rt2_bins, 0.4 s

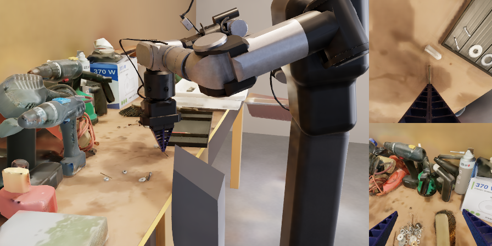R 438 -317 229, 92 26 -28, 28 -96 1, 103. L 407 54 19, -1 0 -100, -87 -49 1, 3. Camera 289 1148 459, 5 -95 -31, -100 -5 0

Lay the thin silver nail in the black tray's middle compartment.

0 128 128 128 128 128 128 0 118 89 152 119 132 157 255
